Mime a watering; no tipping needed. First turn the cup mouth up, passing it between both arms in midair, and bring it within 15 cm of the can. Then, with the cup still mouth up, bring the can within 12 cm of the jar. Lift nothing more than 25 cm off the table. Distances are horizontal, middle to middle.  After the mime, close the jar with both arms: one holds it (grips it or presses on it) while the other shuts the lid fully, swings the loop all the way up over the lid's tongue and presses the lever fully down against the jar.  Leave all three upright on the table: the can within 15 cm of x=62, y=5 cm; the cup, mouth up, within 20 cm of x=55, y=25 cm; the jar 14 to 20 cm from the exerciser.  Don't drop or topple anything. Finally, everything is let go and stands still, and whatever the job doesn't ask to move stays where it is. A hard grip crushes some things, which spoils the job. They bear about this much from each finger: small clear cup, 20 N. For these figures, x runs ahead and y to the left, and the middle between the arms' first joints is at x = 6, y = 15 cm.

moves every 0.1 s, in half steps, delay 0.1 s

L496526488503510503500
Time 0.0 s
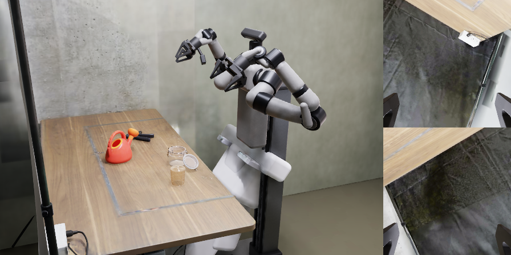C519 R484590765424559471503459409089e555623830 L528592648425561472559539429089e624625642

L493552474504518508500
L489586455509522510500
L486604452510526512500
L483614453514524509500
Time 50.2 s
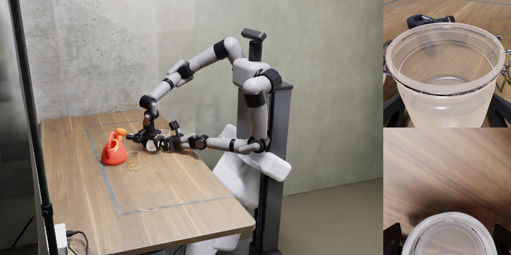C519 R453699739508599510418501557083e496605776 L467696757432523569571500570077e578667686

R502498505500500500492
R504498500501500498492
R504500500501500498495
R504500501501500498495
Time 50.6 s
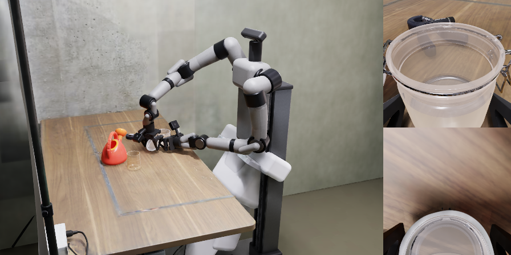C519 R452699740507599510418500557078e496605777 L467696757432523569571500570077e578667686

R503502503501500498506
R503502503
R504502501
hold
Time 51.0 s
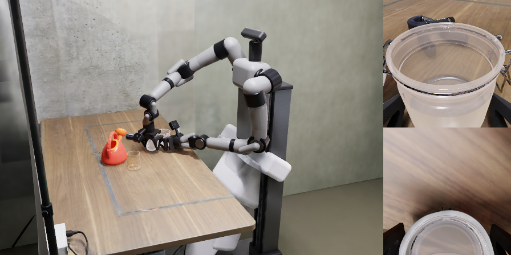C519 R452699740508599510418501557078e496605778 L467695757432523569571500570077e578667686

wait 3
R500492496494500504500
R495484490486500510500
R492472482475500516500
R491466479469500521500 L501506498
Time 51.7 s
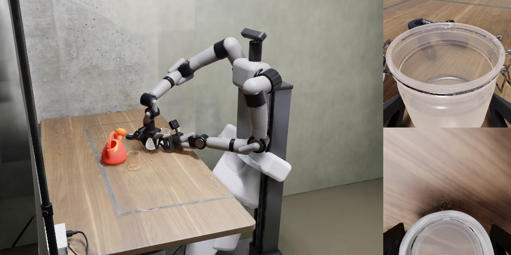C519 R451696739501600503418499557078e497603783 L467694758431522569571500570077e578667686

R492460482466500522500 L501508498
R497456484465500519500 L503512499
R503456492467500520500 L503514497
R507460498468500518500 L503514497
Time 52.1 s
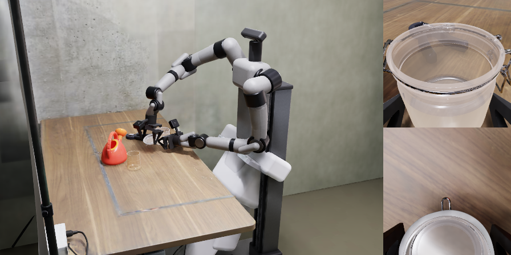C519 R449687736485597480418499557079e502598797 L466693758431521570571500570077e578667686

R516462510470500517500 L503514497
R519464518473500516500 L503512497
R528468529481502510500 L501510496
R533474538485502507500 L500508496
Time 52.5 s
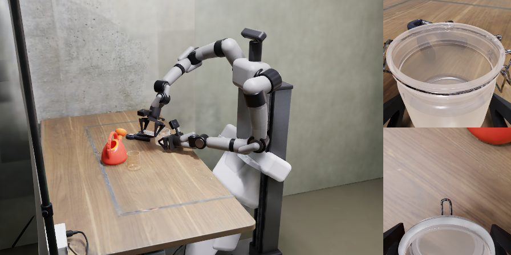C519 R450679737474589464417499556079e509592808 L467695758432522570571500570077e578667686

R527486536490502505500 L500504496
R522494527493500502500 L498498495
R515504518498500499514 L498498495
R512508513501500498512 L497498497
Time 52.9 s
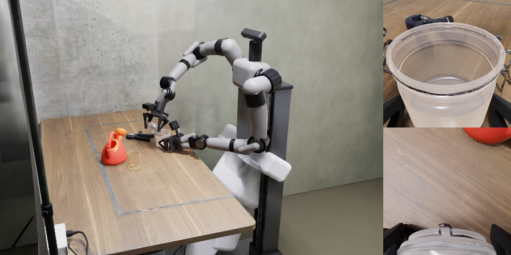C519 R453674741471586457418500557080e515587814 L467696758432523569571500570077e578667686

R502480501509500493508
R485440482516500491500 L507500511
R466440460521500489500 L507500511
R456464445524498487500 L505502508
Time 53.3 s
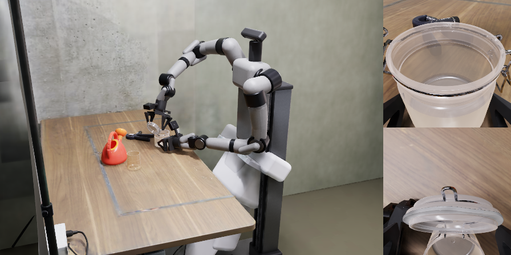C519 R457672743480592467418503557089e513586812 L466696756431523568570500571077e578667686

R462500452527500484495 L503502503
R467510451525500486495
R473512462519500490492
R476508472515498495492
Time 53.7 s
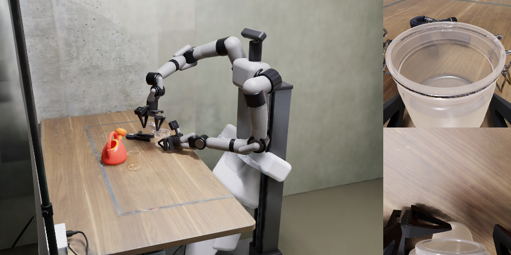C519 R452672736493599486418502557083e502590798 L467695757431523569571500571077e578667686

R498494506507500498492
R512480536501502503492
R520468554492502510492
R522470555486502516492
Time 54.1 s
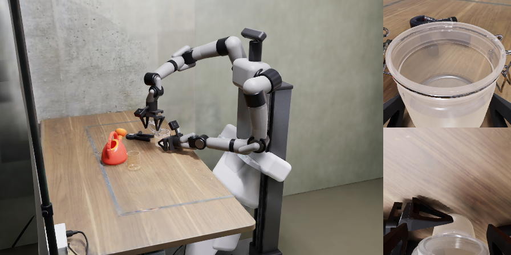C519 R454672739497600491417503556070e502589796 L467696757431523569571500571077e578667686

R525478554479502518492
R527486555476502519492
R526500557475502521492
R527516559475502521492
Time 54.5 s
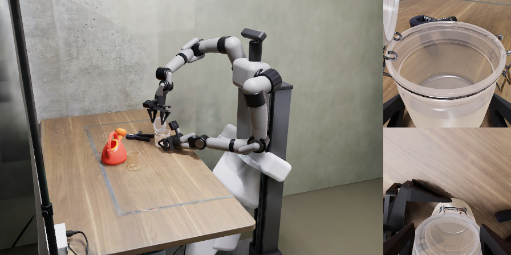C519 R461669750485596475417502556057e516581813 L467696757431523569571500571077e578667686

R523524547479502518492
R518526539481502516492
R509522521484500515492
R510522514485500512494
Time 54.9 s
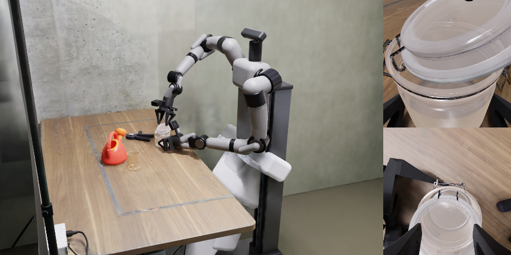C519 R467675759476590464418501557044e526578821 L467696757431523569571500571077e578667686

R503520510485500512500
R504522508485500512500
R499512504490500509500
R493500502498500506500
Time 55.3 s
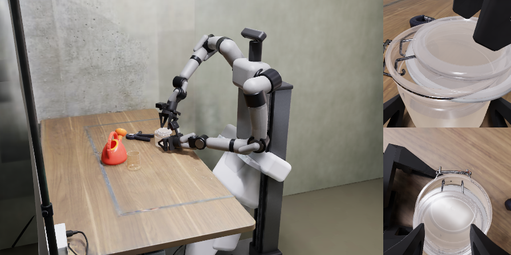C519 R469680760472586457418502557041e529578823 L467696757431523569571500571077e578667686

R490492498
R488492498498500506500
R487492500498500506500
R487492500
R490494498
R494496498
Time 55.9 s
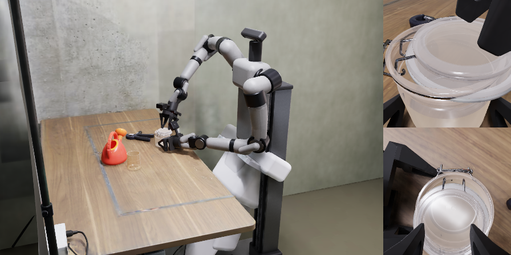C519 R469680760472585456418502557041e529578823 L467696757431524569571500571077e578667686

R496498499
hold
hold
hold
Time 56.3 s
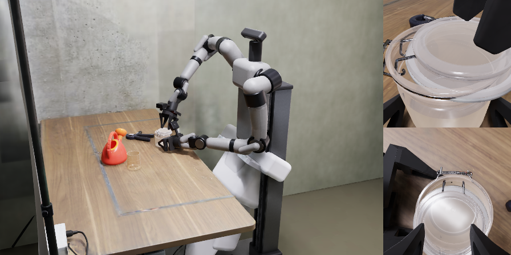C519 R468680760471585455417502556041e530578823 L467696757431523569571500571077e578667686

R513496522493500506500
R528494545488500510500
R544514565481502512500
R548526556473500516500
R538540546470500517500
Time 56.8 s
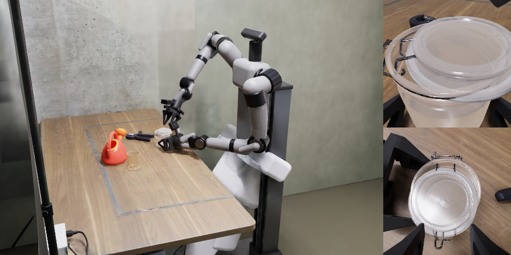C519 R472678767462574445417499556041e535576825 L467696757431523569571500571077e578667686

R527552553473502516500
R519558530470500517500
R516562508468498518500
R510562491470500517500
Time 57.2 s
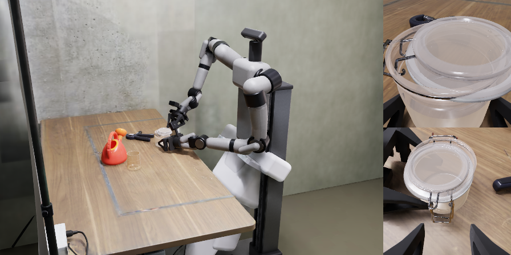C519 R476688775451551429417500557041e531587825 L467696757431523569571500571077e578667686

R500554483473500516500
R493538474479500511500
R491528473485500507500
R495516483492500504500
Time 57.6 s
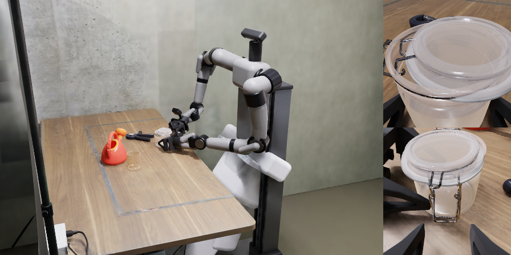C519 R474694771447535422417501556041e526601823 L467696757431523569571500571077e578667686

R497510497
R500506504
R500504506
R498504506
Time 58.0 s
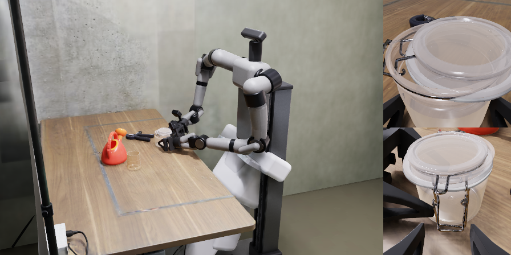C519 R474695770447533422417501556041e525604823 L467696757431523569571500571077e578667686

R499504502
hold
hold
hold
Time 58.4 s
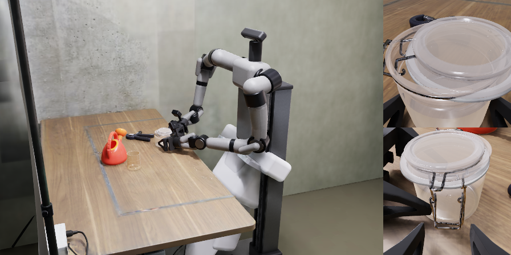C519 R474695770447534422418500557041e525604823 L467696757431523569571500571077e578667686

R498500495
R493498489501502498500
R491494484
R490494481
R492494476
R493496474
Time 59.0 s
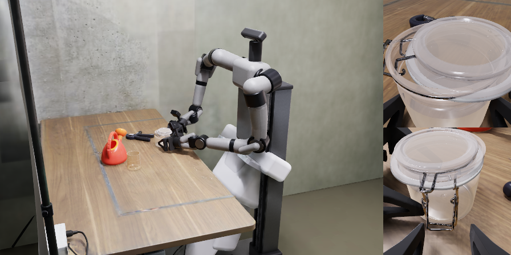C519 R472696770446535424418499558041e525604823 L467696757431523569571500571077e578667686

R495496479
R499494485
R498494489497500501495
R498494489497500501495
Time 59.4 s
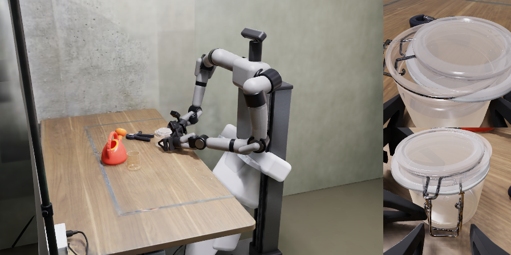C519 R472696769446535424418500558040e524605822 L467696757431523569571500571077e578667686

R500494487496500499495
R500494487498500499495
R500494489498500499495
R500498496500500500495
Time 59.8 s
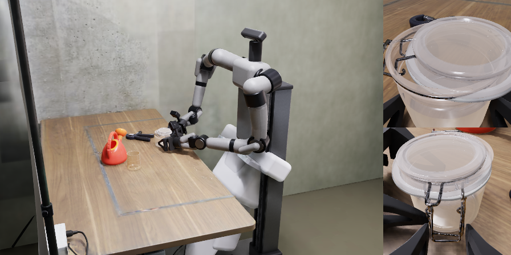C519 R472696768446535423418500558032e524605822 L467696757431523569571500571077e578667686

R501500498500500500495
R501500498500500500495
R500500500500500500495
R500500500500500500495
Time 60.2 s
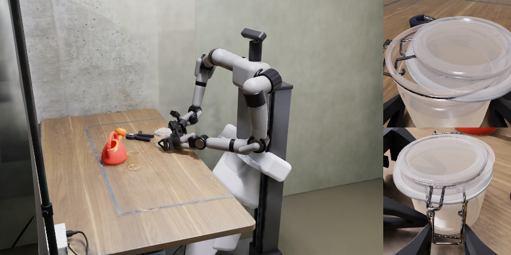C519 R472695768446534423418500558028e524605822 L467696757431523569571500571077e578667686

R500500500500500500495
R500500500500500500508
hold
hold
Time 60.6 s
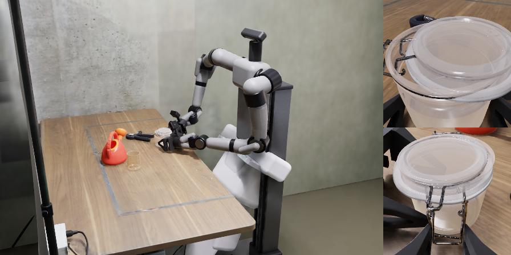C519 R472695768446534423418500558028e524604822 L467696757431523569571500571077e578667686

hold
R501500503506500496500
R503500503512500490500
R504498506517500487500
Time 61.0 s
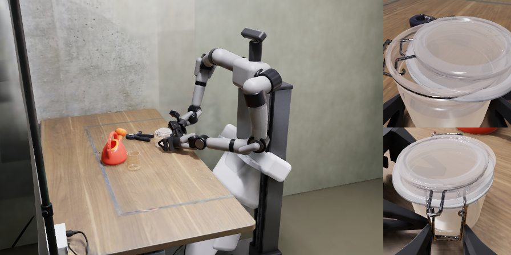C519 R471695767447539425418500558028e524602822 L467696757431524569571500571077e578667686

R506498507517500489500
R506496507520500486500
R506496507524500481500
R506494507527500480500
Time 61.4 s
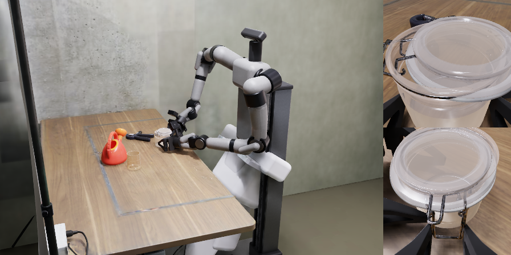C519 R472695768451553431419500558028e526595823 L467696757431524569571500571077e578667686

R504494508526500482500
R505494508527500480500
R506494507527500480500
R506492507527498480500
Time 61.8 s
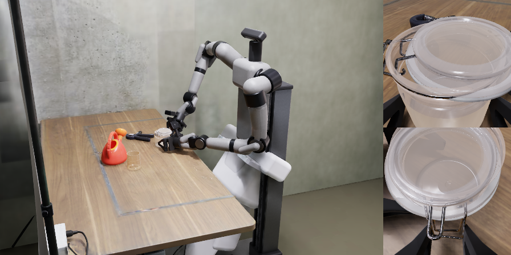C519 R473695770460574445419500558028e528586823 L467696757431524569571500571077e578667686

R504492506526498482500
R505490504524500481500
R504490501524500481500
R501490498525500479500
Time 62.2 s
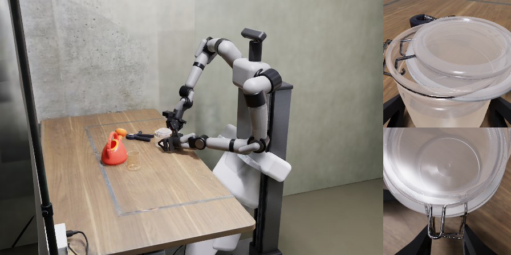C519 R475694772472588461419500558028e528582822 L467696757431524569571500571077e578667686

R500490496524498481500
R500490496524498481500
R500490496524500481500e476516491
R498490493524500481500e472522490
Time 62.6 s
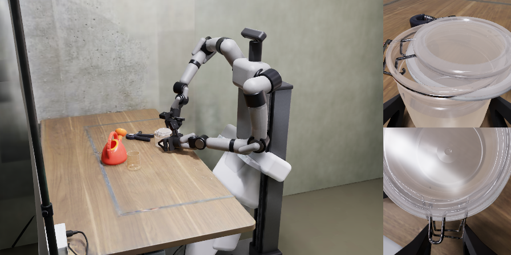C519 R476693773484596477419501558028e525582821 L466696757431523569571500571077e578667686

R500492494525500484500
R504496500526500482500 L502504501
R503494492523500479500
R502498490512500485523
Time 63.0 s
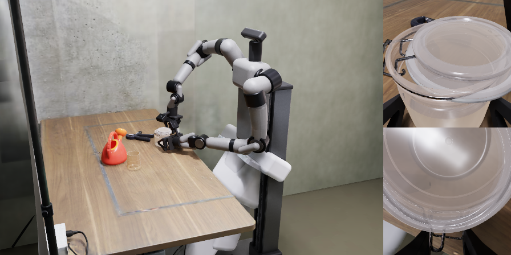C519 R476690774498600499418499558028e519586817 L466695757431523569570500571077e578667686

R500500487502500494523
R499502497498502499514
R497502503
R497502503
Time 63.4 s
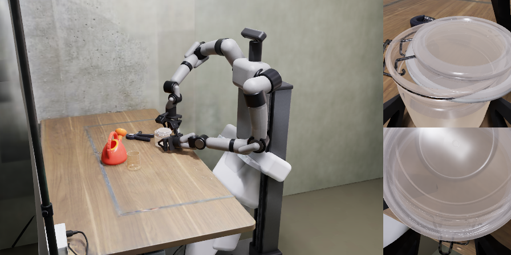C519 R476690772500600499418501557049e518586817 L466696757431523569571500571077e578667686

R499502504
R498502506
R505504517492502505500
R516506527483500513500
R526506539479500516500
R533508527475498514500
R522506517472500517495
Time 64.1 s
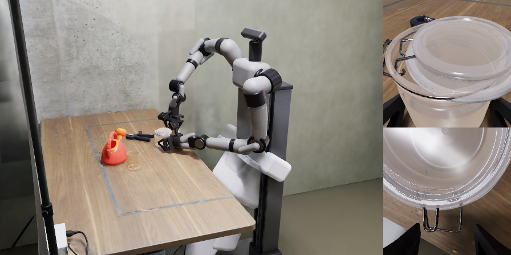C519 R477691777490599487419499558049e524582821 L466696757431523569571500571077e578667686

R516506508469500521495
R515508499466498522495
R517510500467498520495
R513510500467498520495
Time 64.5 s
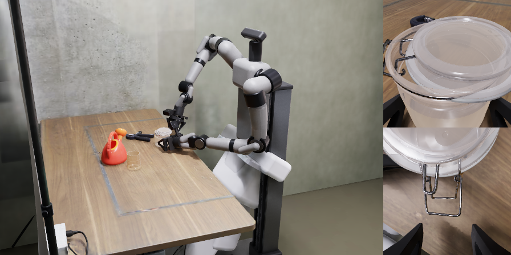C519 R479692778475590465419500558043e532578824 L466696757431523569571500571077e578667686

R509512505469500521495
R508514512471500521495
R509514503471500521495
R505514498469500521495
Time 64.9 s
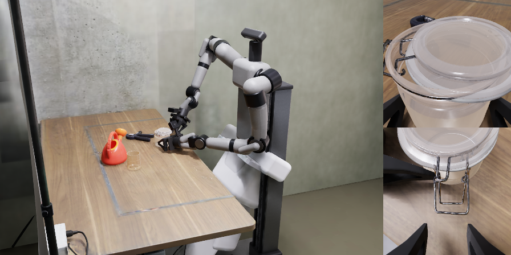C519 R479693777461574445418500558035e532581825 L466696757431523569571500571077e578667686

R503514491469500521495
R504514484468498522495
R502512484468498522495
R502510488481498512495
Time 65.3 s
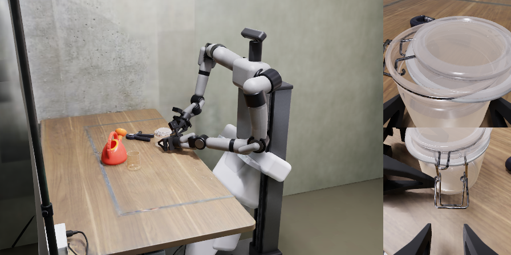C519 R478694776450552431419500558028e529591825 L466696757431523569571500571077e578667686

R508510495495500502495
R503502497500500500495
R503502499500500500495
hold
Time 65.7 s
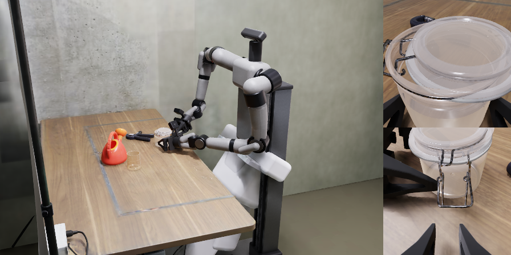C519 R479695775449547428419501558020e528596825 L466696757431523569571500571077e578667686

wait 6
R495492496
R493484491
R489474490508500495500
R490466486515502488500
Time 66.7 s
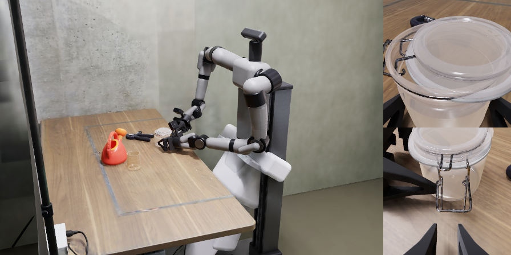C519 R478694775449548429418500558019e528594825 L466696757431523569571500571077e578667686

R489464490521502484500
R490466492523500483500
R493470491526500482500
R493474489527500480500
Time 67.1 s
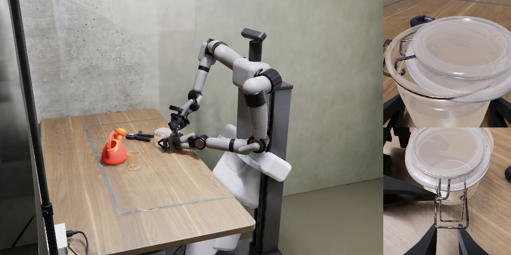C519 R477689773456567440419499558019e532582825 L466696757431523569571500571077e578667686

R496478488525500479500
R496478488525500479500
R495478485524500481500
R495480483524498481500
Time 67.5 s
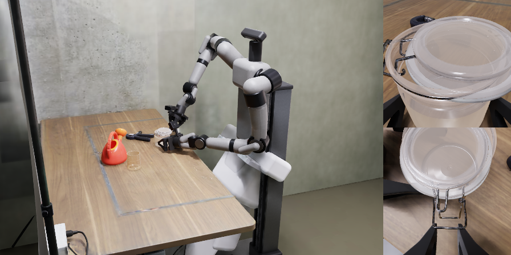C519 R476687774467584457419499559019e533577824 L466696757431523569571500571077e578667686

R497482480525498479500
R497480473523498479500
R496480471524498481500
R495482473524498481500
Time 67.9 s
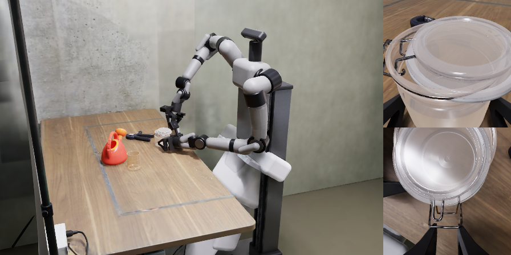C519 R475685773481595475420500559019e529578822 L466696757431523569571500571077e578667686

R496486471525498479500
R491490473525498479500
R490496488515500488500e466532488
R496498492e489518500
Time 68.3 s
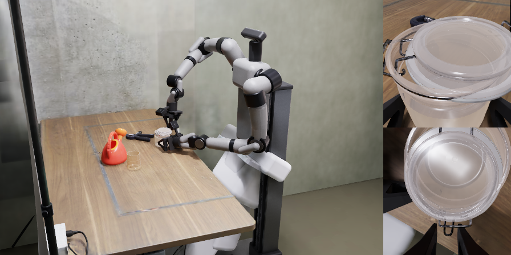C519 R473682768492599490419500558019e523581820 L466696756431523568570500571077e578667686

R522508515487500506500
R535508528475498516500 L503498503
R532514535469500521500
R524518532467502520500
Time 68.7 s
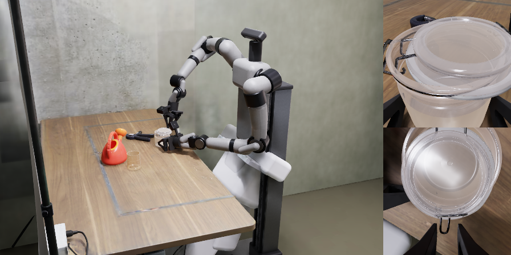C519 R474683771483596478419499558019e527580822 L466696757431523569570500571077e578667686

R518522515465500521495
R516526510466500522495
R509532510467500520495
R505536517470502519500
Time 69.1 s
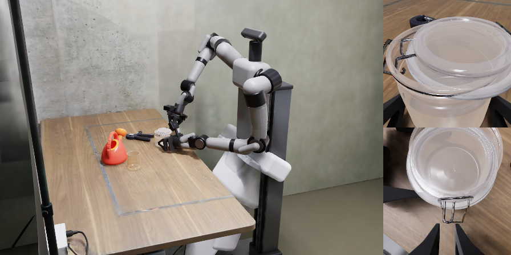C519 R476688772466581452418500558013e533578825 L466696757431523569571500571077e578667686

R499532504475502516500
R496532488478500513500
R488522474484498509500
R489520479492500505500
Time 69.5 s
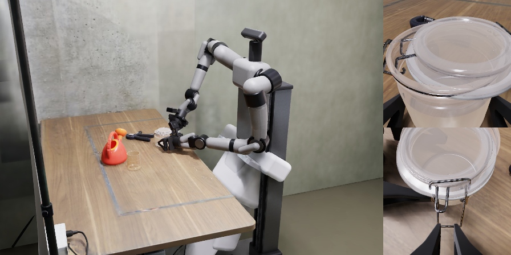C519 R476694772459569440419502558012e530585825 L466695757431523569571500571077e578667686

R484508479496500505500
R483504483
R489504494
R492500497 L502500505
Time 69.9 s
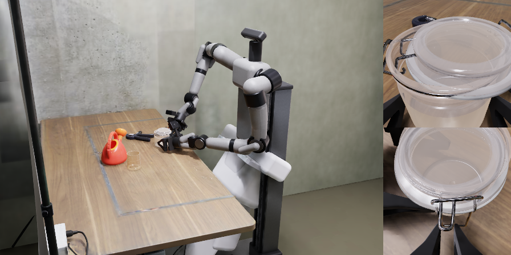C519 R474695768457567439418501558012e528588825 L466696756431524568570500571077e578667686

R502488511 L504500508
R512476526 L504500506
R521468535 L502500505
R518462539 L496502492
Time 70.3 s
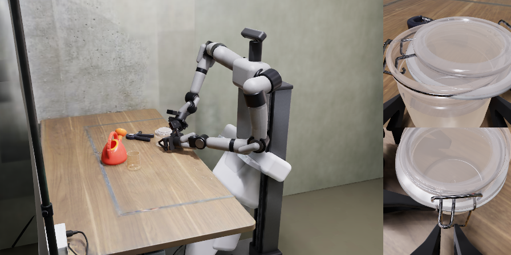C519 R476693773457568440419501558012e530586825 L467695758432523569571500570077e578667686

R510474519 L495502492
R508486496 L498502495
R507494488
R505494487
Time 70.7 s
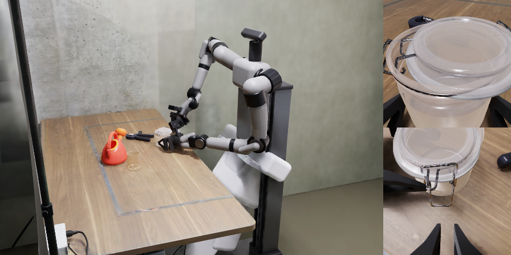C519 R476690777456568441419499559012e532582826 L467695757431523569571500571077e578667686

R505494487
R505494487
R503496492
R501498496
hold
